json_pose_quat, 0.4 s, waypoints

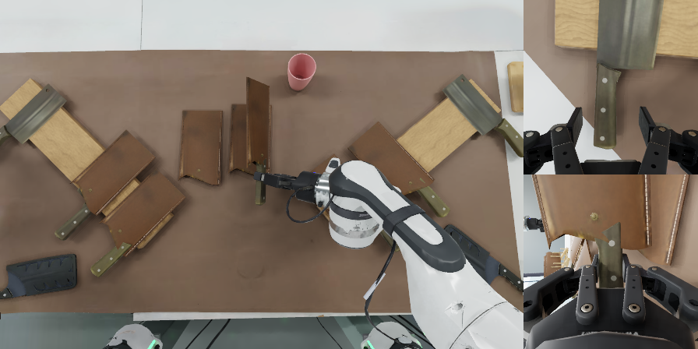R 523 -5 89, 25 87 -43, 8 -46 -88, 32. L 633 778 98, 10 -10 -99, -63 -78 2, 63. Camera 436 -8 860, 12 0 -99, -1 -100 0
{"right": {"position": [0.523, -0.005, 0.089], "rotation": [0.518, -0.845, 0.033, -0.128], "gripper": 0.032}, "left": {"position": [0.633, 0.778, 0.098], "rotation": [0.032, 0.941, -0.331, 0.064], "gripper": 0.063}}

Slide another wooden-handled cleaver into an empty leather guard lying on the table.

{"right": {"position": [0.520, -0.005, 0.096], "rotation": [0.524, -0.841, 0.031, -0.130], "gripper": 0.000}, "left": {"position": [0.633, 0.788, 0.092], "rotation": [0.027, 0.943, -0.326, 0.061]}}
